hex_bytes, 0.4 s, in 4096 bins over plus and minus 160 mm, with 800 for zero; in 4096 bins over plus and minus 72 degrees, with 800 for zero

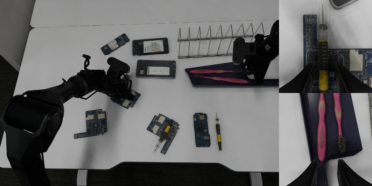R 297 754 425, -12 99 12, 17 -10 98, 25. L -138 838 402, 19 94 30, 85 -1 -53, 28. Camera 858, -7 91 42, 100 8 0

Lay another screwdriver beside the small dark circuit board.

800800800800800800BC57F67FF806800800800B80
